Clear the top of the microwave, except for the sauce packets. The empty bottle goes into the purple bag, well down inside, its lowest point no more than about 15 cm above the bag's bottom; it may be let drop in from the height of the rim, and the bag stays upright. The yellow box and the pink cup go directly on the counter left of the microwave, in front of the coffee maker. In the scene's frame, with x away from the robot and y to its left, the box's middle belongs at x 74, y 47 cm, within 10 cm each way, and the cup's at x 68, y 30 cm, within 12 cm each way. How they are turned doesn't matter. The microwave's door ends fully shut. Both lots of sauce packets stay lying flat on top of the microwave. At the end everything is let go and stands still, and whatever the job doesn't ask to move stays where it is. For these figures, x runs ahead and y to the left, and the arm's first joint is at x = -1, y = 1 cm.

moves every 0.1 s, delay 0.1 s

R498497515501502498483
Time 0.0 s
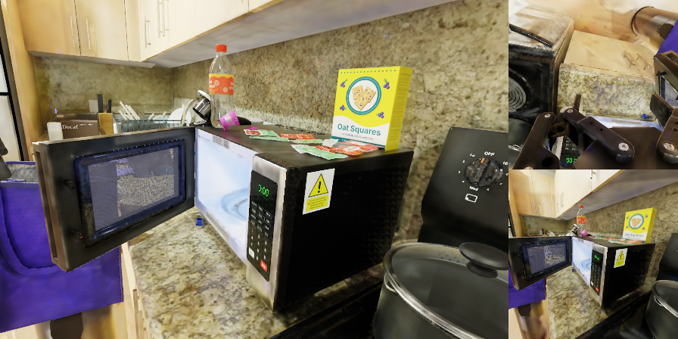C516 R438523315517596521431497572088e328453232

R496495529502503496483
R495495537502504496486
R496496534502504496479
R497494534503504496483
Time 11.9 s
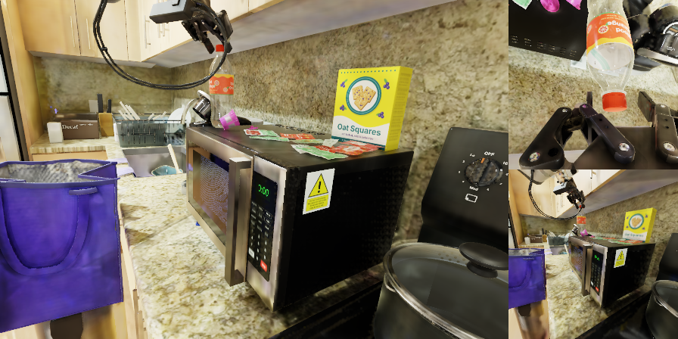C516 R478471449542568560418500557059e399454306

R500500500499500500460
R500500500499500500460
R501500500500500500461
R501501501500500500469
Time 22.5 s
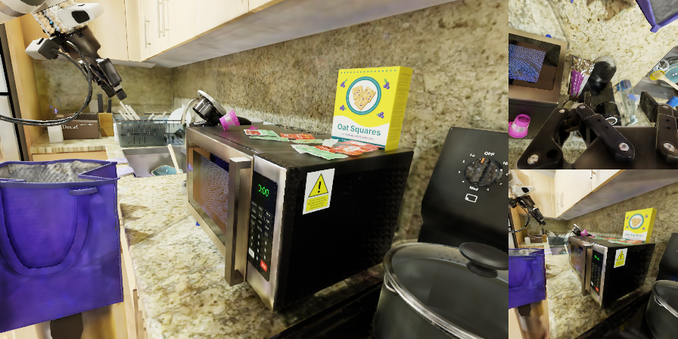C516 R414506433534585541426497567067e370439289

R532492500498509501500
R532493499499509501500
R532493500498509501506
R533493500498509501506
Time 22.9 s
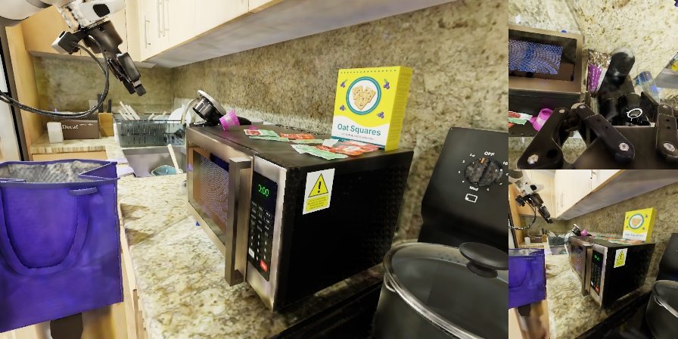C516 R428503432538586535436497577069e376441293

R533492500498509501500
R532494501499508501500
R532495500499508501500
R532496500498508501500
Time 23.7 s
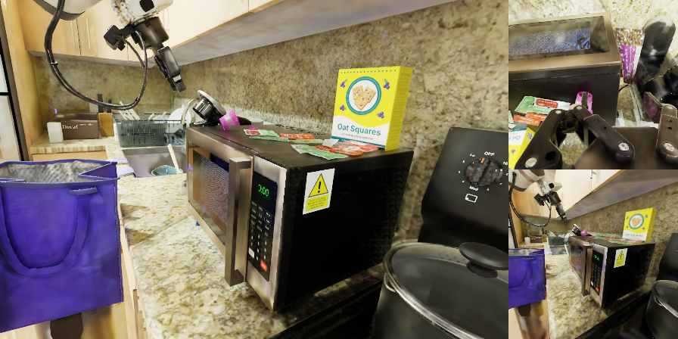C516 R455500432543588522457499590073e389448303

R531505500499508501500
R530506500499507501500
R519504501499505501500
R513502501499504501500
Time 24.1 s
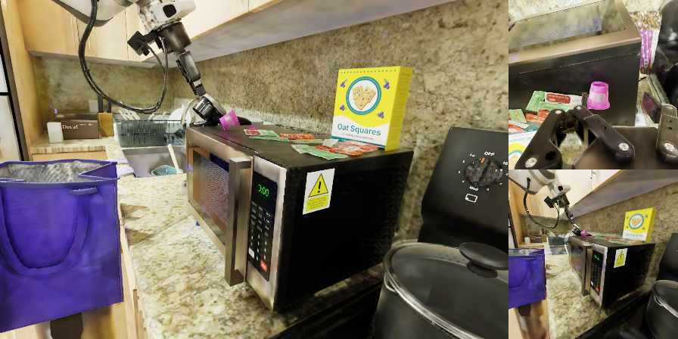C516 R469502432544588516468499595073e396455309

R512502500499504501500
R515503500499503501500
R513504501499502501500
R508502500499502500500
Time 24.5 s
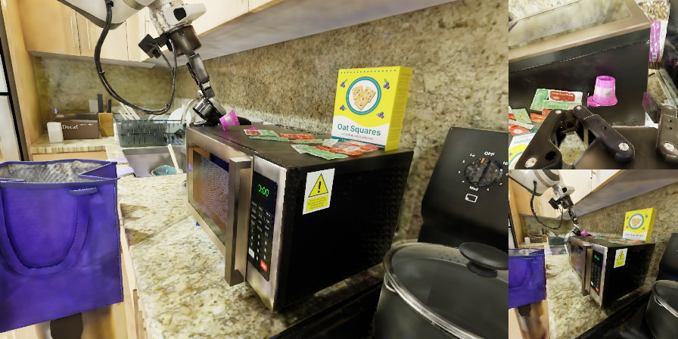C516 R474503432544589513473500596073e398459313

R506501500e499505507
R506502500500502501500
R506502501
R507502500500501501500
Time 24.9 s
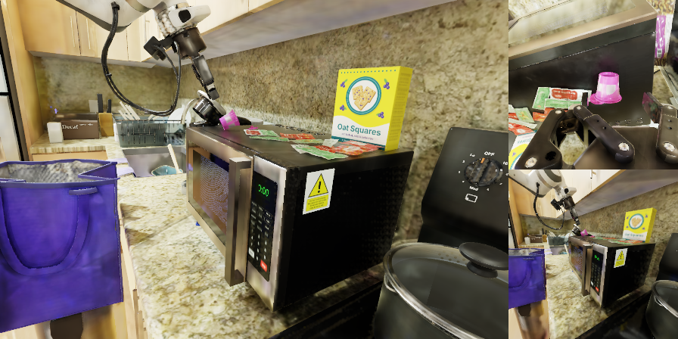C516 R478503432545589511476500597073e399461315

R506502500499501501500
R502502500
hold
hold
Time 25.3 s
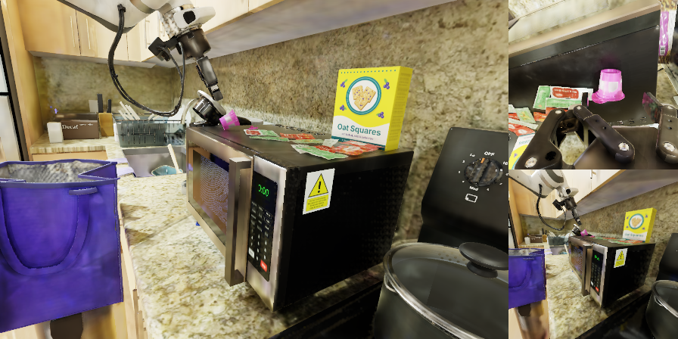C516 R479504432545589510477501597073e400463317

hold
hold
R505512501
R510521502500501500500
R511522504
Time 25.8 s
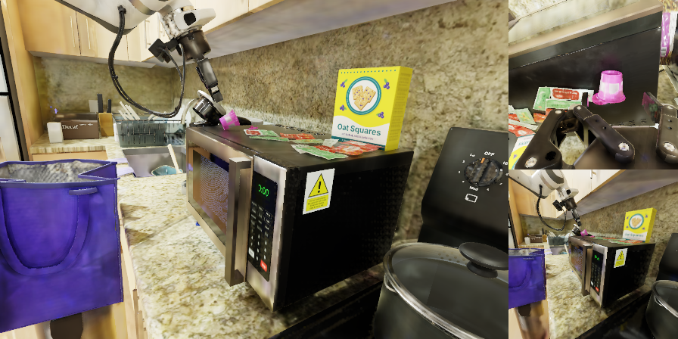C516 R481508432544589509478501597073e400464317

R509516503
R505510502
R506511501
R505511502
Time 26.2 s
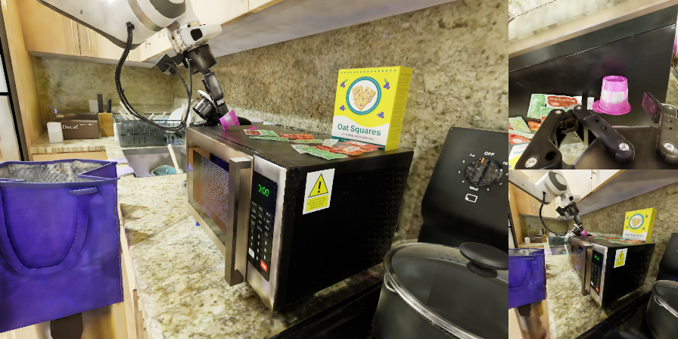C516 R484514433544589509478501598073e402466318

R504508502
R503506502
R504507502
R505507502
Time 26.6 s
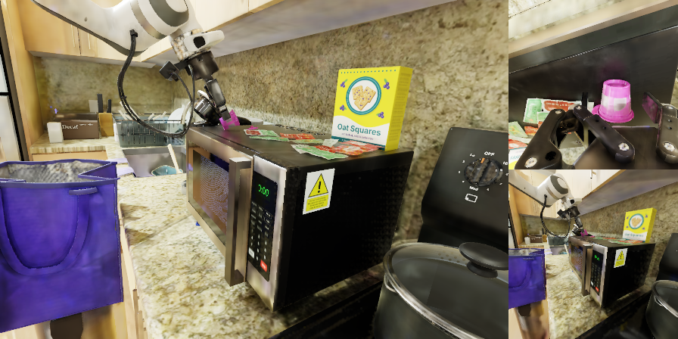C516 R485517433544589509478501598073e403467318

R504506501
R502503501501501500460
R501501501501501500460
R500500501500500500460
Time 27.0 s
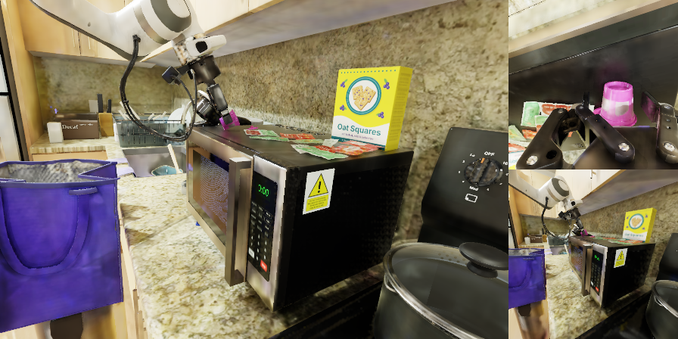C516 R486518433545589509479501598065e403468319

R500500501500500500460
R500500501500500500460
R500500501500500500460
R500500501500500500461
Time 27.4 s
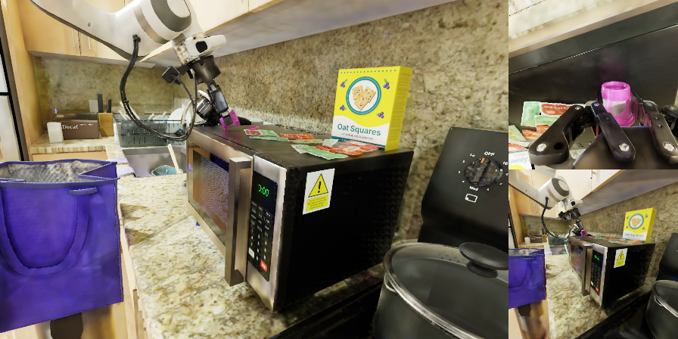C516 R486518433545589509479500598040e404468319

R500500500500500500461
hold
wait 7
R495481500500499500490
R490462501500498501490
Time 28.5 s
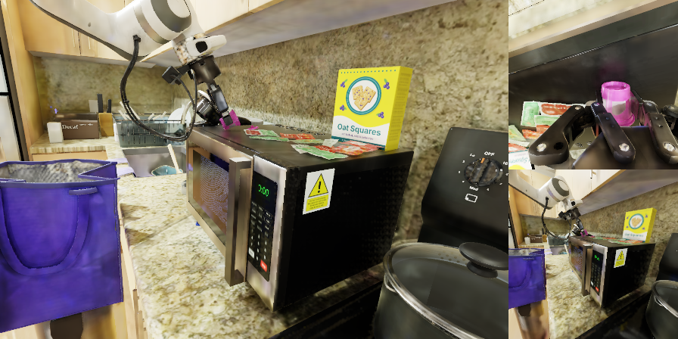C516 R486518434545589510478500598040e403468319

R479461504499495502490
R471476508498492503490
R468496512498490502490
R468500511498489502490
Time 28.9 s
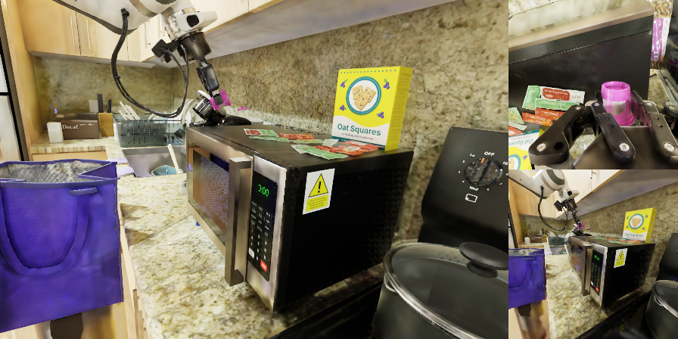C516 R475505437541590512468502595040e400465319

R467500510499489502490
R467501511499489503490
R467502511498488503490
R468502511498488503490
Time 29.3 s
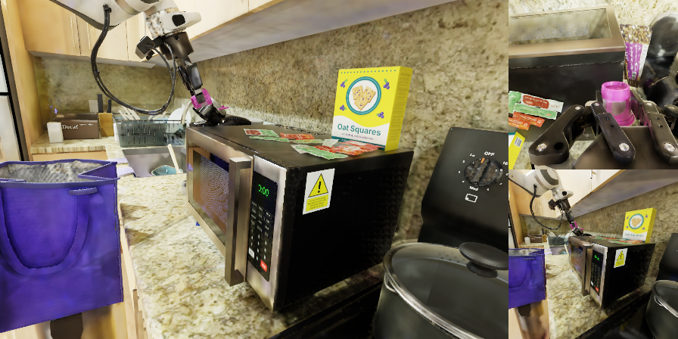C516 R461506441536592517452503588040e397462317

R467502510498489503490
R467501510499489503490
R468501511499489502490
R468503511499489502490
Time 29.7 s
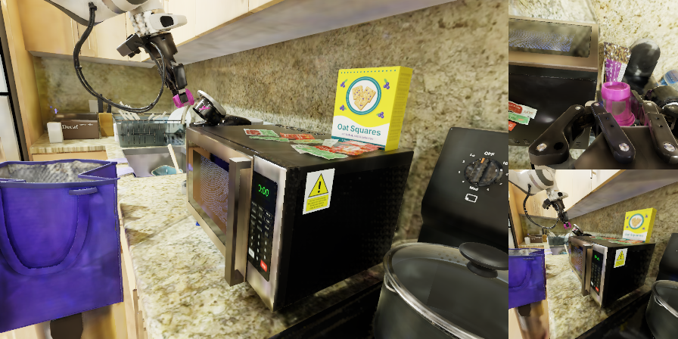C516 R449506445530593519440503580040e395461317

R468506511498488503490
R470512511498488503490
R473516511498488503490
R477524510499488503490
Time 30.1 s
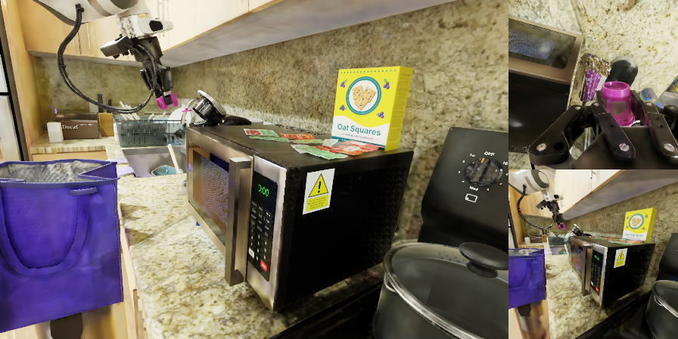C516 R436510449524595521426504568040e394460317

R480526509499489503490e498501503
R486530506499490502490e499501502
R489531506499491502490
R493533505499492502490
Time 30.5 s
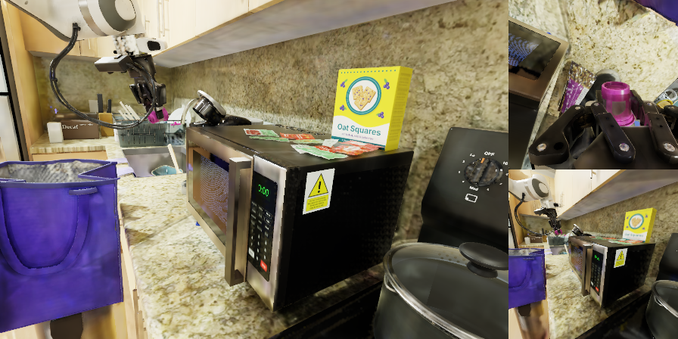C516 R428522452517596522416503555040e394461318

R496535504499493502490
R496534504500493502490
R495533504500494501490
R497534503500496501490
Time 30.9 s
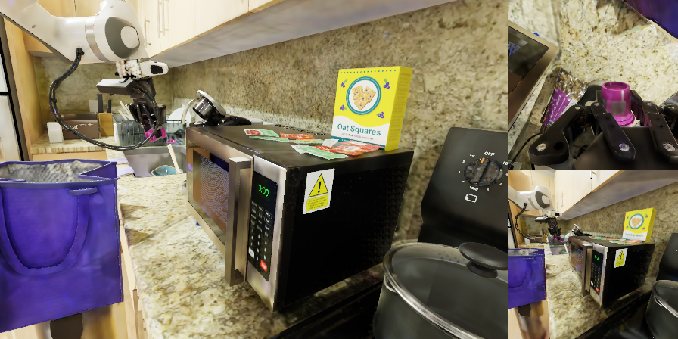C516 R425538453512597522411501545040e397464320

R498534503500496501490
R499534503500497501490
R501533503
R501534503500499500490
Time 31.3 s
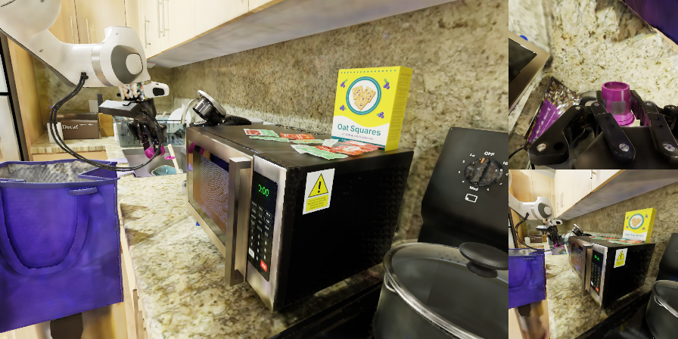C516 R424551454510597522409500541040e399468322

R501534503
R501535502
R502534502e499510509
R501534503e498512510
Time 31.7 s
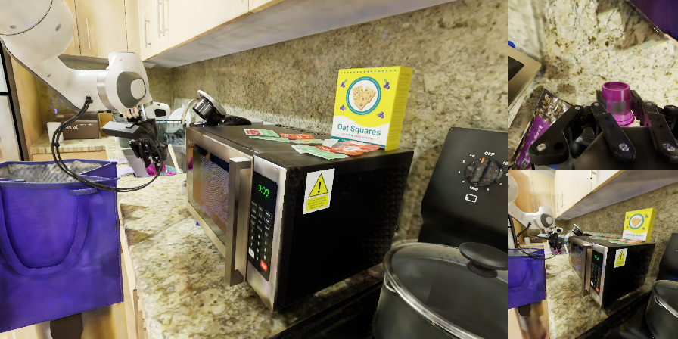C516 R424565454510597521409500540040e401472324

R501533503
R501531503
R504520502
R502515502
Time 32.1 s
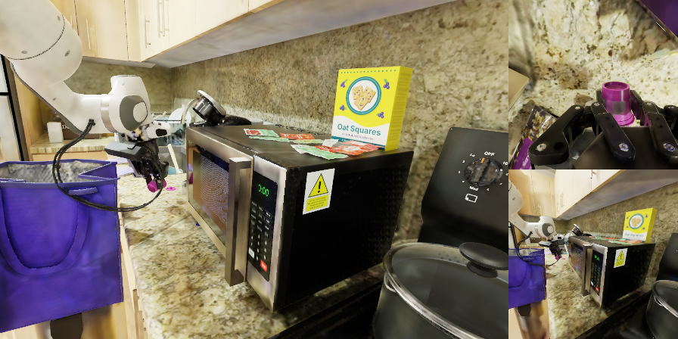C516 R425580454509597522409500540040e401478328

R501513502
R501517502
R502515503
R502509503
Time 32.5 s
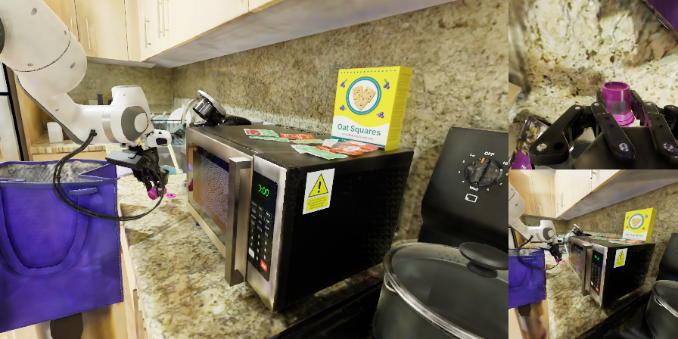C516 R425585454509597522409500540040e402480329

R501507502
R501508502
R502508502
R502508502
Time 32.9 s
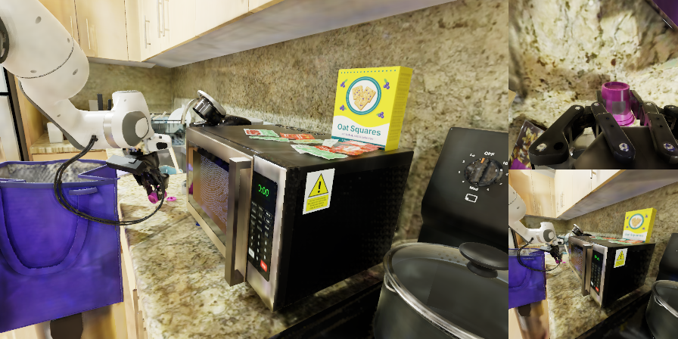C516 R425588455510597522409500540040e402482330

R501509501
R501508501500500500527
R501506500500500500527
R501503500500500500527
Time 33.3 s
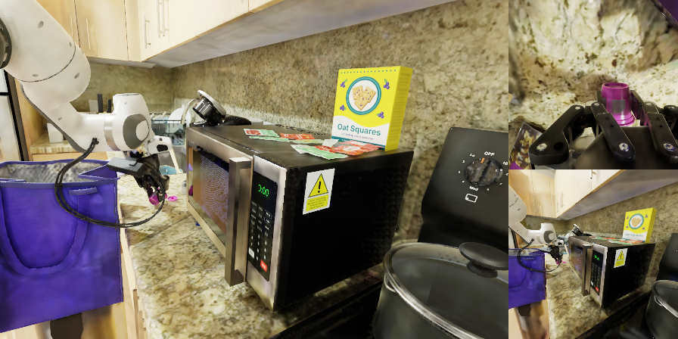C516 R425590455509597522409500540044e402483331

R501501501500500499519
R501500501500500499510
hold
hold
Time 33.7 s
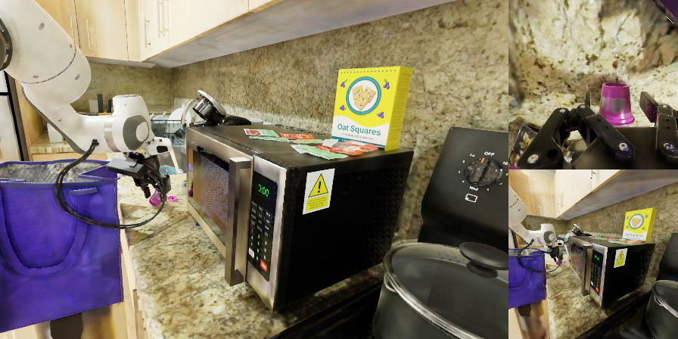C516 R425590455510597522408500540067e402482330

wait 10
R500480500
R499459499
R498442497499500501504
R497442496
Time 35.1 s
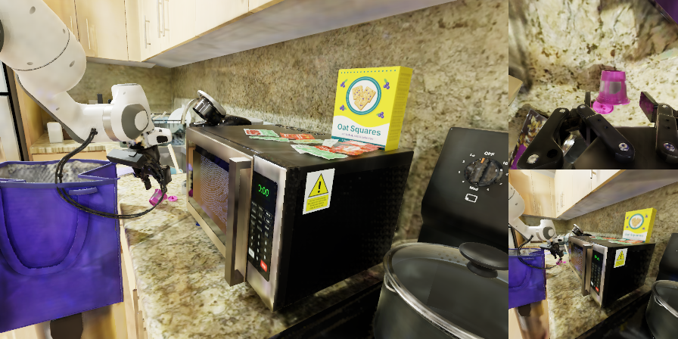C516 R425575455511597522409501541067e401477328

R499447497500499501506
R499447498
R499445496500500500500
R499444497500501499500
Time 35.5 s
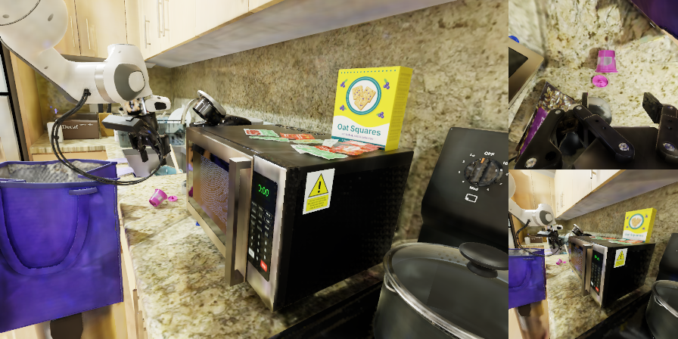C516 R425552454510597522409500541073e398468323

R501446496501503498505
R503446495502504497505
R504446493503506496508e483479487
R504446492504507495500e482480487
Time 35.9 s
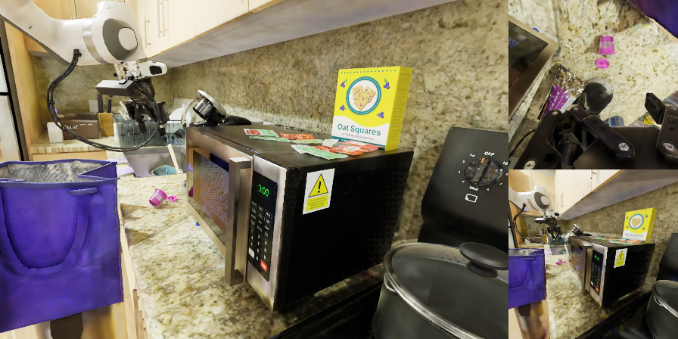C516 R426529453516596525411503546080e393460318

R508447489504508494506
R512450485504508493500
R520459480505509492500
R521468477505510492500
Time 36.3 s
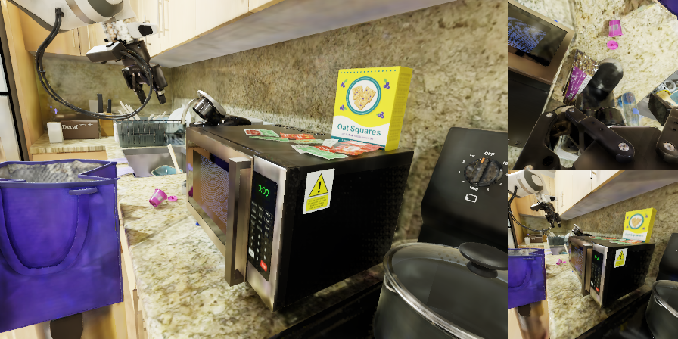C516 R431507448528592529418507557086e387452310

R522480476505509492500
R522486477505508493500
R524493475505507494500
R525496473504507494500
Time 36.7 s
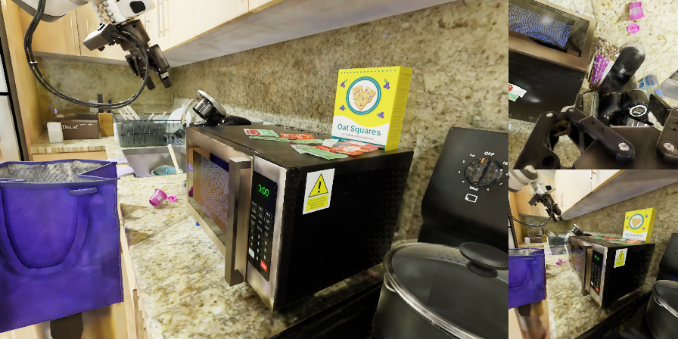C516 R439500439539587531426510567086e383446302

R525498474504507493500
R524498476504508493500
R524499476504507494500
R525499476504507494500
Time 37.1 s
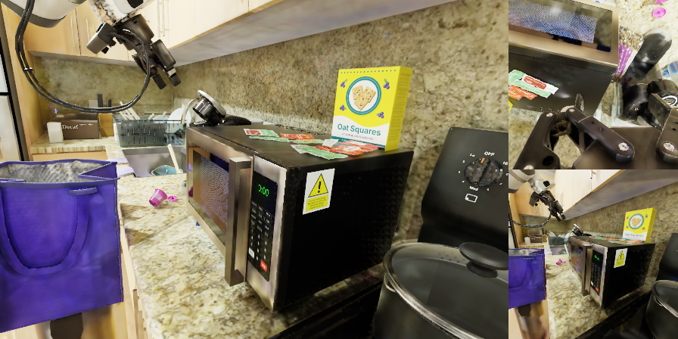C516 R451498428551581530436512576086e379442294

R526499476504506494500
R526500476504506494500
R526499477504506494500
R527500479504506494500
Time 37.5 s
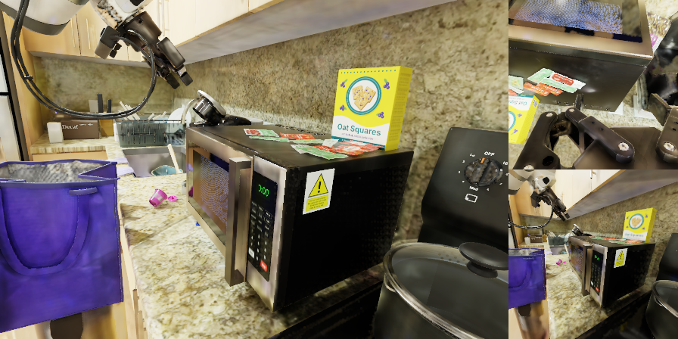C516 R461497419559575530444511582086e377440290

R527500480503505495500
R528500479503505495500
R528500480503505496500
R527501481503505496500
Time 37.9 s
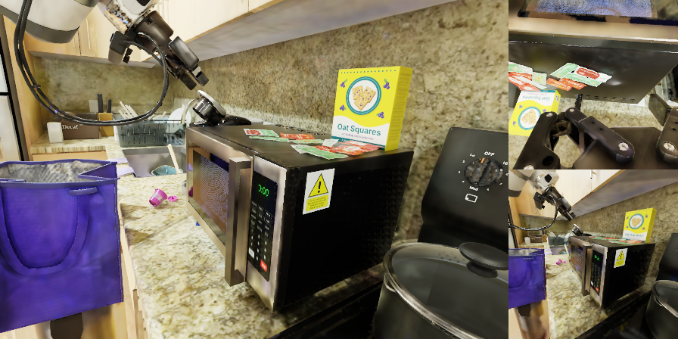C516 R475497410567569528453511587086e377439287

R529501482503504496500
R530502483502504495500
R530503484502504496500
R530502486502503497500
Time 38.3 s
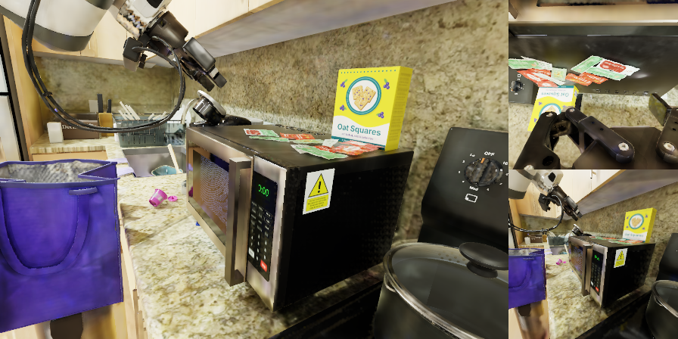C516 R486497403572565526458510590086e379439286

R531501486503503496500
R531502485503504496500
R530503486502504496500
R531501486502503497500
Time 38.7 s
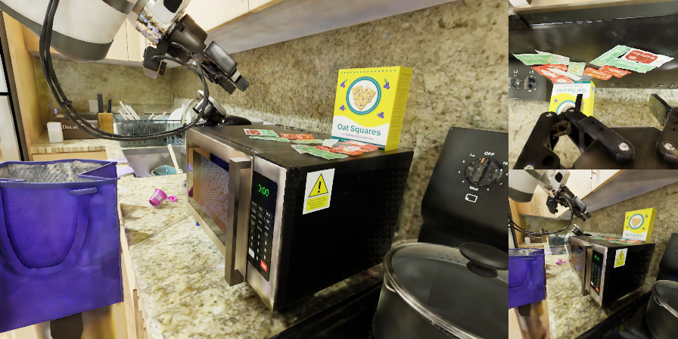C516 R499497396576560524465508593086e383440287

R531501486502503496500
R530502485502503496500
R530503486502504497500
R531501486503504497500
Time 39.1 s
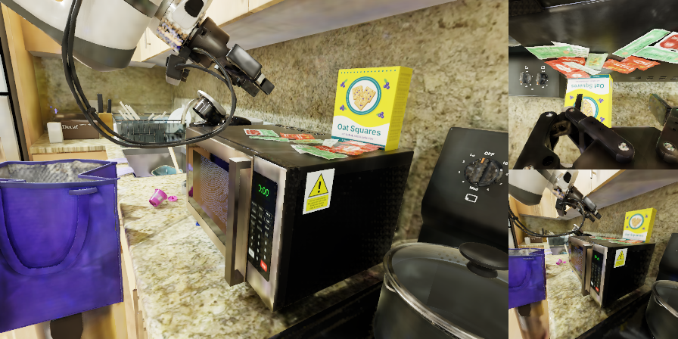C516 R513498389580556520471507596086e388442288

R531501486502503496500
R531502486502503496500
R531503485503503497500
R531501487502503497500
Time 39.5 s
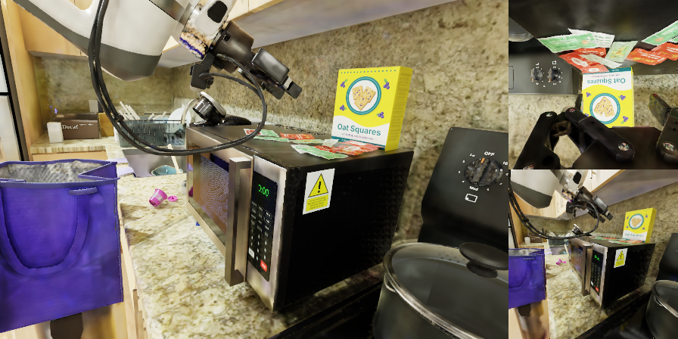C516 R525498383584552518476505597086e393444289

R531502486502503496500
R528502488502503496500
R523502490502502497500
R519501491502502498500
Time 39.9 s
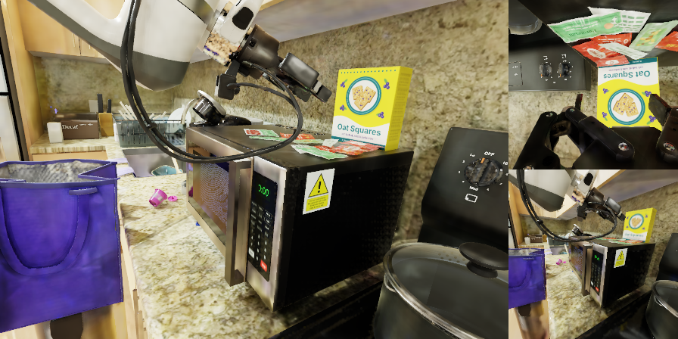C516 R538499376587547515482502598086e399447290

R510500496
R508502497
R508502496500501499500
R511501495e503504506
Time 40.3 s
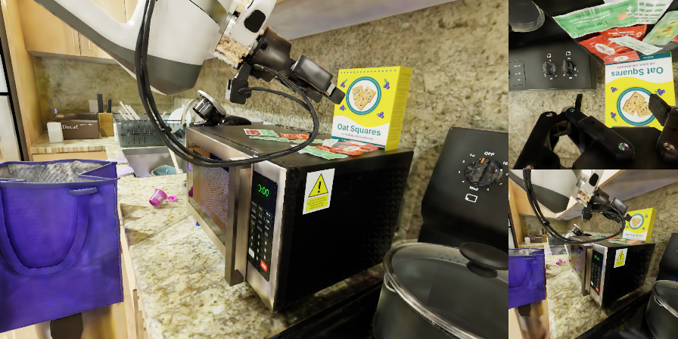C516 R542498374588546513484501599086e401449291

R508502498
R506502499501500499500
R507502497
R508502496501501499500
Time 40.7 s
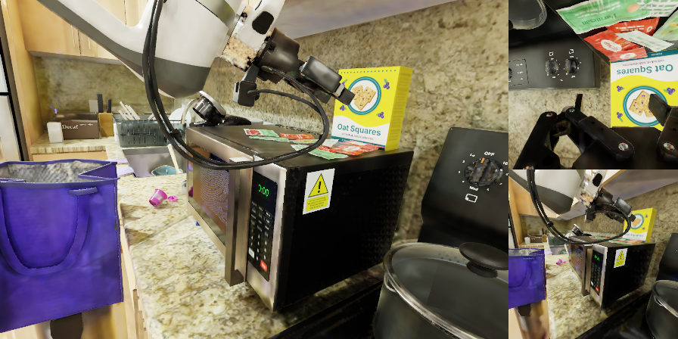C516 R545498373589545513485501599086e402450292

R507502498
R503501499
hold
hold
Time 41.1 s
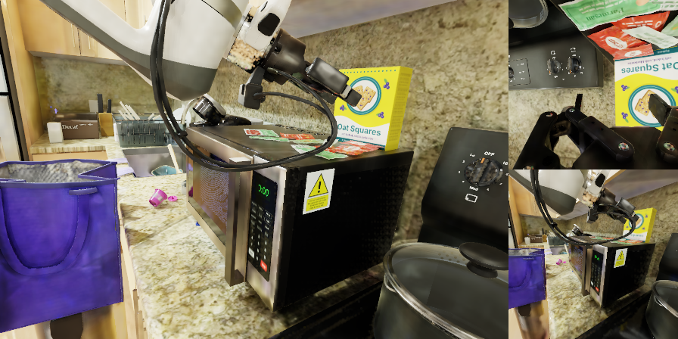C516 R547498372589544512486500599086e404451293

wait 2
R514507499500497500500
R528512497500495500500
R537515496500494500500
R535514498500495500500
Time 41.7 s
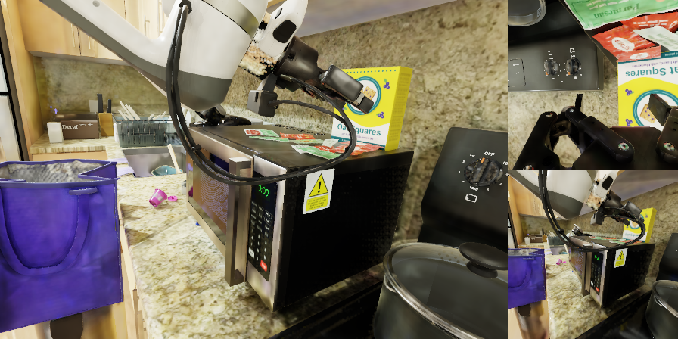C516 R554502370588544516482500598086e409454293

R532510500500495500500
R532511499500495500500
R531509502501496500500
R527505508501497500500
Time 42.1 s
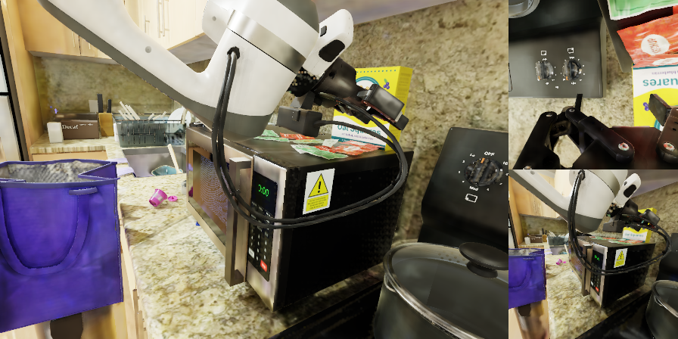C516 R569508369587544523474500597086e421465294

R523500515
R521500513
R518499511
R516499511
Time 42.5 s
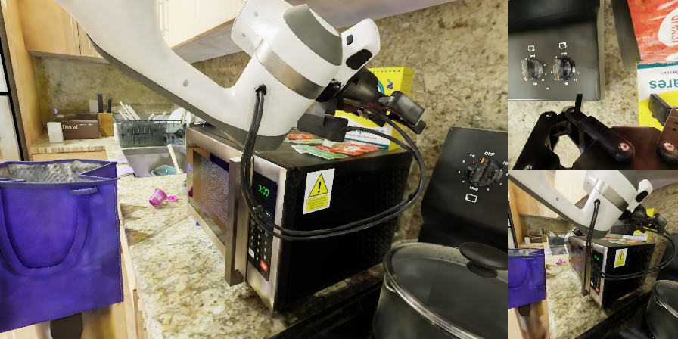C516 R577508374587544524473500596086e427473295

R495486506500502498500
R476473502500504496500
R462466500500505495500
R464471501501505496500
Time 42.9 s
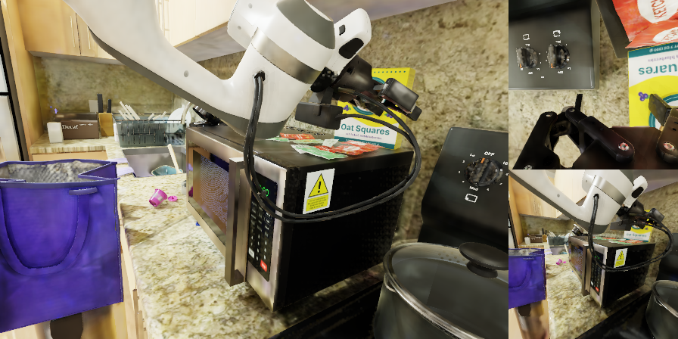C516 R570497376590539521477501597086e423470297

R471486509501504497500
R474489513500504496500
R474490518500505495500
R474492521501505495500
